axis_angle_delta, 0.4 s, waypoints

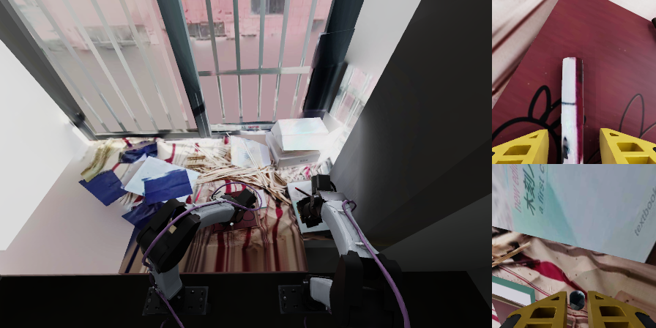R 267 -237 93, 27 12 -96, -93 -23 -29, 10. L 310 80 21, 42 32 -85, 63 -78 1, 32. Camera -54 -26 821, 63 1 -78, -1 -100 -2

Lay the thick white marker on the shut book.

right position: 0.0 0.0 0.0; rotation: 0.73 0.53 0.43 0.2; gripper: 0.2
left position: -0.3 0.1 -0.6; rotation: -0.51 0.84 0.15 1.5; gripper: 0.5
